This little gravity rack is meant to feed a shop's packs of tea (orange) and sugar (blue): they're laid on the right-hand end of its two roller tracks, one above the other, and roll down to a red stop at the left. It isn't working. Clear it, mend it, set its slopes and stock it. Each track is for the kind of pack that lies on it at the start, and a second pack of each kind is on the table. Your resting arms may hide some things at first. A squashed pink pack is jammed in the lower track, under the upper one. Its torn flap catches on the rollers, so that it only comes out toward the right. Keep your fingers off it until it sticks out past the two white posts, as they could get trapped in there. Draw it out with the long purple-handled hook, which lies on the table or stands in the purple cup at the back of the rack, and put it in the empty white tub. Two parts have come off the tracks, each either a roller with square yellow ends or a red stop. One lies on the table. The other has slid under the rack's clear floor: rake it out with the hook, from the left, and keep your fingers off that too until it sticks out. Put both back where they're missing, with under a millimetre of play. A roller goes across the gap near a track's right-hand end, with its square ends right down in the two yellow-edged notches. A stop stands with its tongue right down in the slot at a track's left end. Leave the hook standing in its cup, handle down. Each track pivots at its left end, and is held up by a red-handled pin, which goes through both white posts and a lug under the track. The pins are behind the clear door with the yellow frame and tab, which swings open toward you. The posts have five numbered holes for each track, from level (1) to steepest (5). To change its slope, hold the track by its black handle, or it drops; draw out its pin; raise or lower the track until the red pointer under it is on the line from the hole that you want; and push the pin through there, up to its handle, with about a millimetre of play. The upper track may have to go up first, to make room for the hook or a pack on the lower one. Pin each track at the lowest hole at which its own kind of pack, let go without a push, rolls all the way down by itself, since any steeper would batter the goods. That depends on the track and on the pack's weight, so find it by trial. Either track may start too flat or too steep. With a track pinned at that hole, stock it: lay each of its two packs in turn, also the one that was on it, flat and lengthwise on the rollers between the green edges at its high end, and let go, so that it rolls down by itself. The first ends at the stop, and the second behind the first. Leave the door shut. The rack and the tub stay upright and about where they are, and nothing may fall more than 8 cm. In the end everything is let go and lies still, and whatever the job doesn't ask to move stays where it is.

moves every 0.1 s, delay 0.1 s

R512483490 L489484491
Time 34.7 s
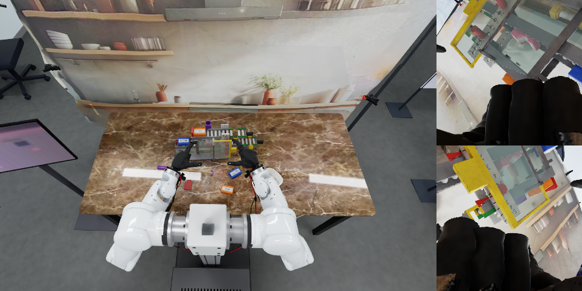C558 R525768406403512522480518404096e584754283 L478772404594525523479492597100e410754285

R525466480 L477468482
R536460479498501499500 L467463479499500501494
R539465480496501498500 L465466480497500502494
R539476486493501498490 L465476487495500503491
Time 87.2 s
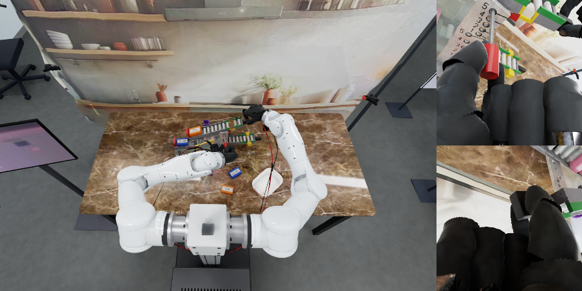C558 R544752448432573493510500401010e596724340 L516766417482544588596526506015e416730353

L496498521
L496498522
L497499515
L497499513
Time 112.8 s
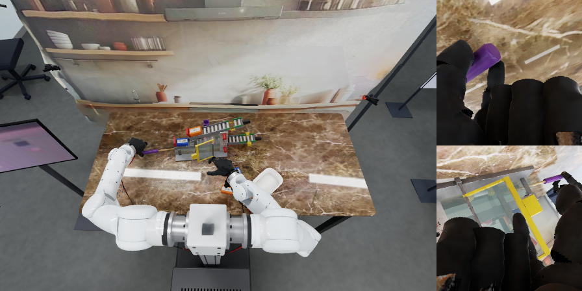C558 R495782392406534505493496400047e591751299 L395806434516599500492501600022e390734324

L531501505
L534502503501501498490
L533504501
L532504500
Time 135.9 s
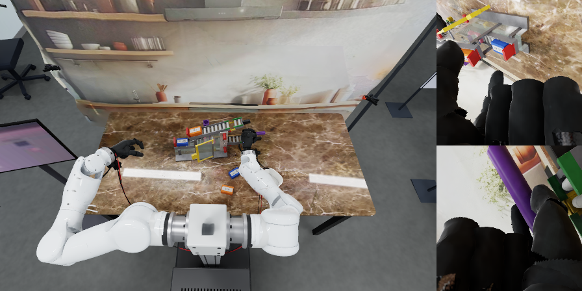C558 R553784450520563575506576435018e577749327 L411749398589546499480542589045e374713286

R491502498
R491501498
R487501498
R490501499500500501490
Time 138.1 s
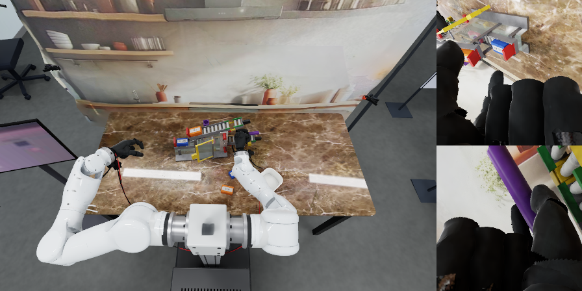C558 R548783449523561576508576436018e572752325 L411749398589546499480542589045e374713286

R529500503500500499490
R530499503
R531500503500500499490
R531499504
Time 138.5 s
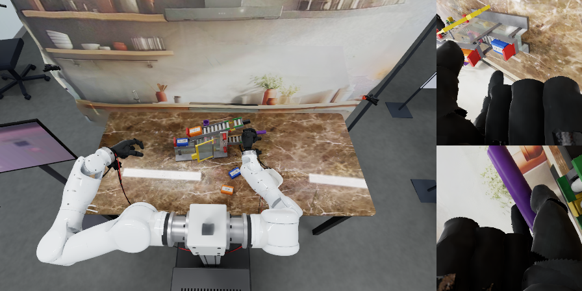C558 R560782450523561576510576436018e578750324 L411749398589546499480542589045e374713286

R531500504500501498490
R531500503
R531499504
R532498504
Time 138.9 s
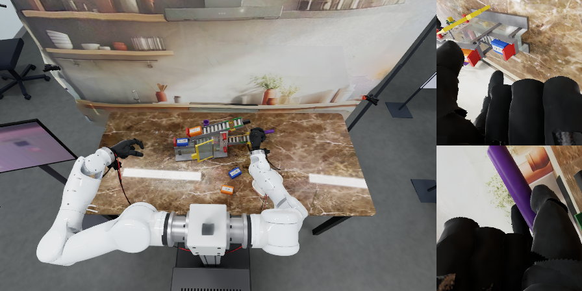C558 R571782451524561576511576436018e582748323 L411749398589546499480542589045e374713286

R532498504500501498490
R532498504
R529498504
R525498504501500499490
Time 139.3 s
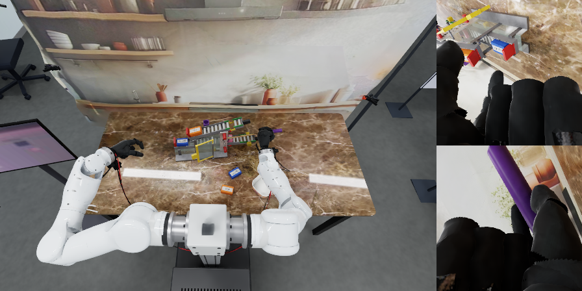C558 R583782452525560576512576436018e586746323 L411749398589546499480542589045e374713286

R520498503
R513499501
R511499501
R511499502
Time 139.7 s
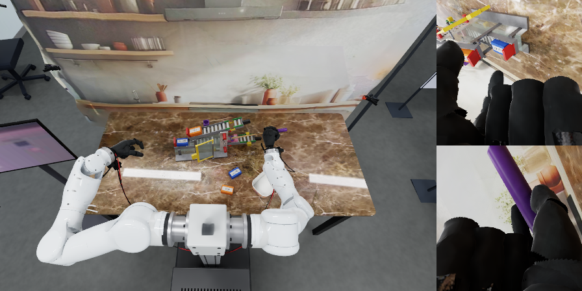C558 R588782452525559576513576436018e587745324 L411749398589546499480542589045e374713286

R513498502
R511498501
R510499501
R510499501
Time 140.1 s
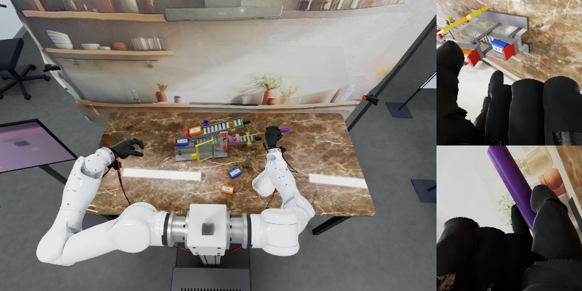C558 R591781452525559576513576436018e587745324 L411749398589546499480542589045e374713286

R510499501500501499490
R507498501
R504498501
R502499501
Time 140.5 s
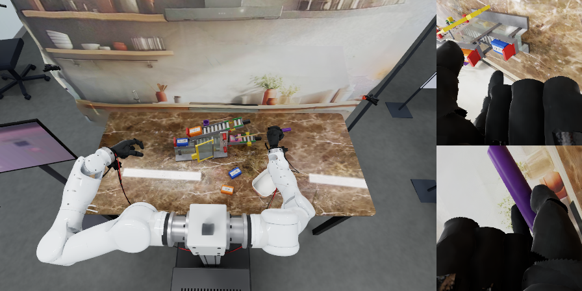C558 R594781453526559576513576436018e588745324 L411749398589546499480542589045e374713286

hold
hold
hold
hold
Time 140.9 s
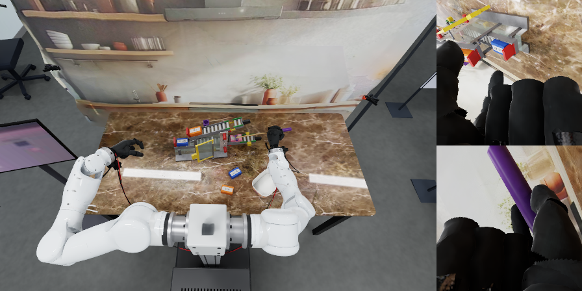C558 R594781453526559576513576436018e588744324 L411749398589546499480542589045e374713286

R500491500 L513500492499503495500
R499483499 L525500483498506491500
R499481499 L529501480497507490500
R504486487 L529500481497507490500
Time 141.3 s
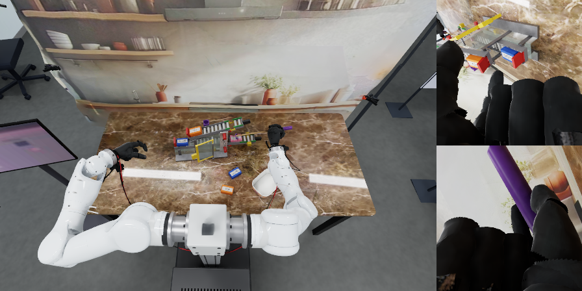C558 R594776453526559576513576436018e592743321 L418749393592537491490546588045e375714285

R511489476 L531499481497507490500
R513492473 L529500483497507490500
R512493471 L528499485497507490500
R513495468499499501490 L528498486498507491500
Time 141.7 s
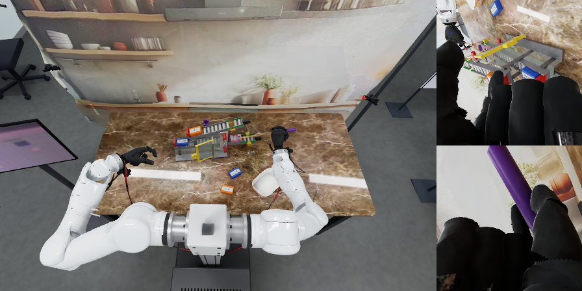C558 R598772443526559576513576437018e599741313 L430748386595523481505551586045e376716283

R513496465 L530498486498507491500
R508497478 L519499491498504494500
R497497488495497504490 L521498492498506493500
R492494491490495508490 L530495490498508490500
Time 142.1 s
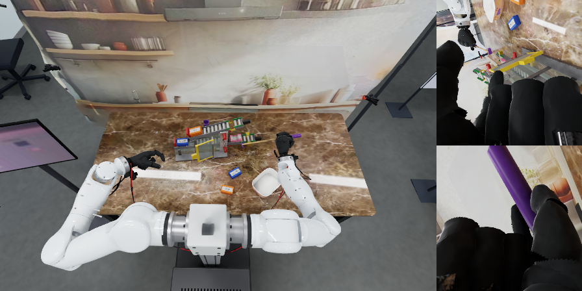C558 R600771433523563574512574434018e607736304 L439748381595512472518553583045e376717285

R492490492492495507490 L528497489498507492500
R489490494492495507490 L529496491498508492500
R487493494490495509490 L534495492497509490500
R489491496492496507490 L528496493497508492500
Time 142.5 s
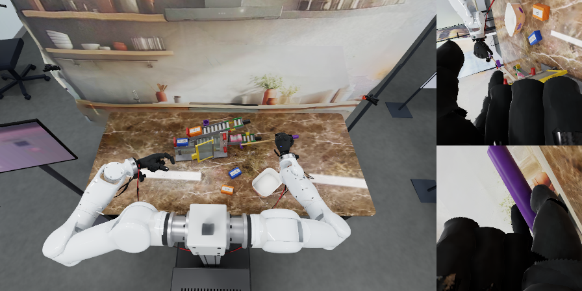C558 R596768431508575566508565425018e612730301 L452746376592497461534553577045e375718289

R489491496492495507490 L528495495498508491496
R487491495490494509490 L532494496498509490500e509523519
R490491496493495506490 L528495497498508492500
R489491496493495506490 L529493500498508491500
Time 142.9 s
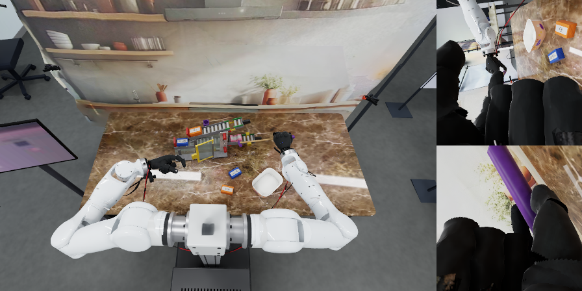C558 R591765430495582557507557418018e615725300 L463745373586485451549552570044e378724296

R486491494490495509490 L533493501497509490500
R490489496492496507490 L528493501498508491500
R489489496492495506490 L527492503498508491500
R487490494490494508490 L532493504497509490500
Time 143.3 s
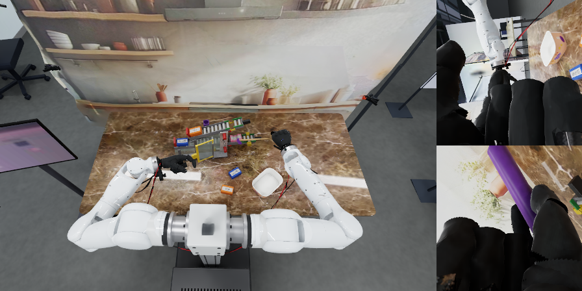C558 R586763427481588544507546411018e617721300 L474743372576472442563548560044e385735303

R489489496493496507490 L528493503497508492500
R490488495493496507490 L528493505497508492500
R486489492490494509490 L532492507497510490500
R490489495493495506490 L527493506497508492500
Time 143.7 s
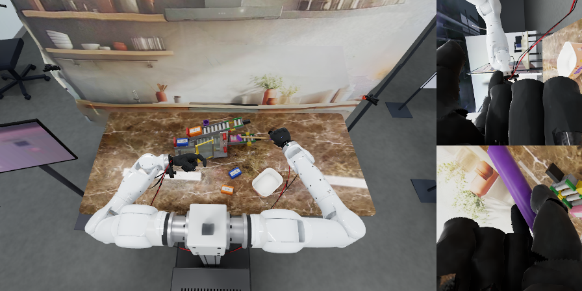C558 R580759424466589530509535407018e618719301 L487741373564460434577543548044e395743312

R489489494493496506490 L527493508497508492500
R486489490490495509490 L531492509496510490500
R489489493493495507490 L527493507497508492500
R490489493493495506490 L527493509497508492500
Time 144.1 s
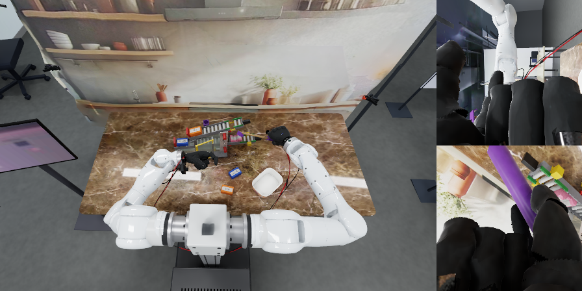C558 R575755422455588518512525404018e618717303 L498739375551450430586536536044e408749322

R486489490490495508490 L531493511496510491500
R489489493493496506490 L527494509497508492500
R487488491492495508490 L512496505499503496500
R482487486488494511490 L503498502
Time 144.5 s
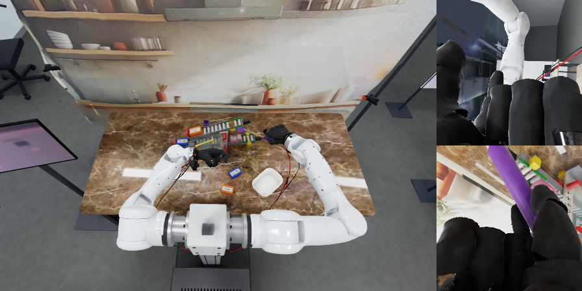C558 R569751417444583502517514402018e618717305 L507737378539442428592529526044e418751329

R480484484488493511490
R479484483488492511490
R478484481487492511490
R477484480487493511490
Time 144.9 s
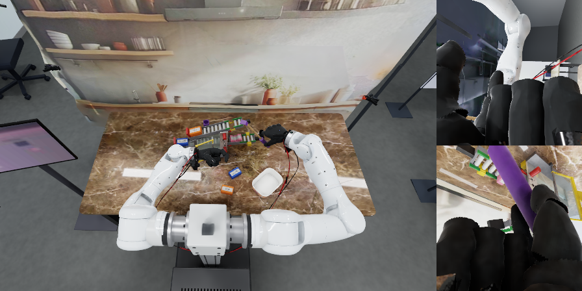C558 R560745410431570481526499404018e618717307 L507737378538442428592529526044e418751330

R477484480488493510490
R477485479488493510490
R485491486492495507490
R485491486493495506490
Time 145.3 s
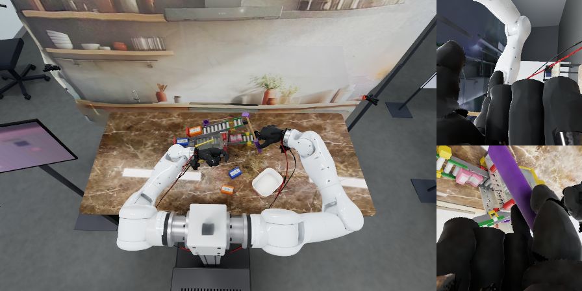C558 R551739403425555465535489407018e617717310 L507737378538442428592529526044e418751330

R479488480490494509490
R483490485492495507490
R482491484492495506490
R478487480490494508490
